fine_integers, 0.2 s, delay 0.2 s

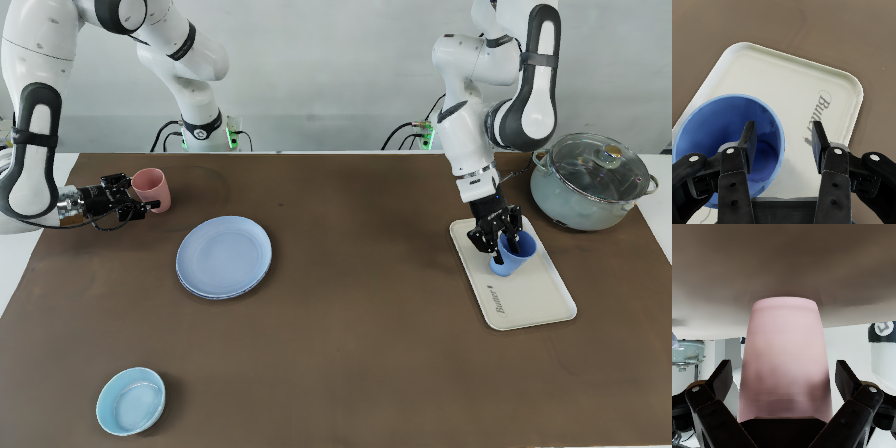R 344 -466 57, -52 77 -37, -83 -56 0, 88. L 572 377 105, 58 42 -70, 53 -85 -8, 47. Camera 1048 -40 878, -59 4 -81, 3 100 3
34428,-46555,5659,-19741,10465,13466,8820,57195,37677,10493,-25708,-6934,-10446,4656

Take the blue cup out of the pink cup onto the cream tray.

36800,-50074,7232,-19729,10473,13463,8820,54639,36053,15585,-25674,-6875,-10311,4690
